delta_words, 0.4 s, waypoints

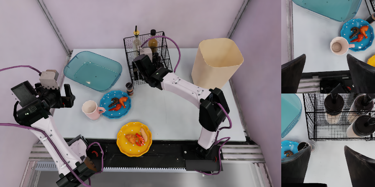R -14 733 579, -19 54 82, 98 3 20, 70. L -373 654 387, 7 58 81, 100 -1 -9, 86. Camera 943, -3 86 52, 100 4 0

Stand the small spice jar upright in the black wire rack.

R left 72 down 50 near 41 tipnear 4 cw 8 open 1 L right 0 tipaway 0
